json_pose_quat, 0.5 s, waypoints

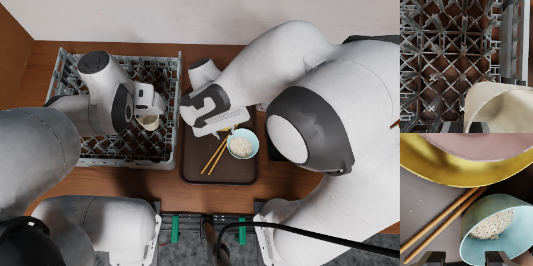R 294 -64 89, -49 -34 -80, 27 -94 23, 30. L 318 230 204, 0 -7 -100, 0 -100 7, 3. Camera 15 27 911, 32 0 -95, 0 -100 0
{"right": {"position": [0.294, -0.064, 0.089], "rotation": [0.149, 0.945, 0.097, -0.276], "gripper": 0.030}, "left": {"position": [0.318, 0.230, 0.204], "rotation": [0.035, 0.999, -0.002, 0.001], "gripper": 0.003}}

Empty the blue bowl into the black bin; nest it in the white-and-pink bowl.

{"right": {"position": [0.280, -0.062, 0.090], "rotation": [0.155, 0.943, 0.087, -0.282]}, "left": {"gripper": 0.000}}
